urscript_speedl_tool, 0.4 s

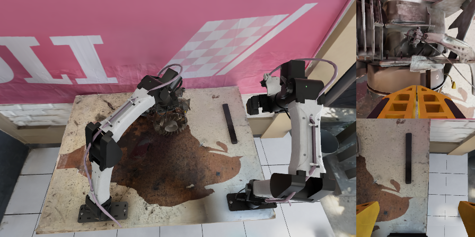R 315 597 453, -3 89 46, 100 -1 8, 94. L -53 703 540, 11 91 40, 97 -19 16, 0. Camera 917, -2 83 56, 100 2 0

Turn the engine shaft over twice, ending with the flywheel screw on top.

speedl(in_tool([0.000, 0.000, 0.000, 0.00, 0.00, 0.00]), a=5) # right
rq_move(0) # right
speedl(in_tool([-0.016, -0.080, 0.035, 0.08, 0.01, 0.04]), a=5) # left
rq_move(255) # left
